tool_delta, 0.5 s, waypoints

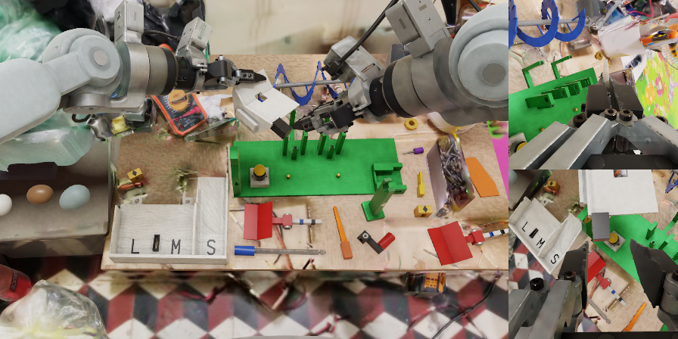R 73 564 359, -55 79 26, 69 25 68, 33. L 9 605 469, 80 51 31, 59 -75 -30, 2. Camera 844, -1 90 44, 100 1 0

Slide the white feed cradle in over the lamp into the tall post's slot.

R499501500500500500501 L503510509497497503498
